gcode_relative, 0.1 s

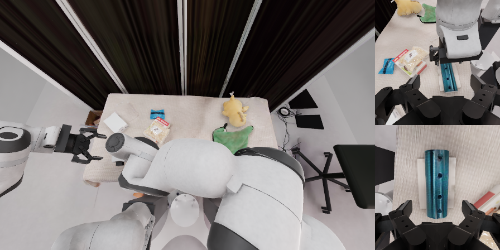R 294 245 105, 1 0 -100, 97 23 1, 85. L 304 382 270, 8 -70 -71, -99 -11 0, 85. Camera 183 1 873, 39 2 -92, 6 -100 0

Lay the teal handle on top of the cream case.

T1 G91 G1 X3.6 Y-23.9 Z12.4 A0.0 B0.0 C0.0 S84.7
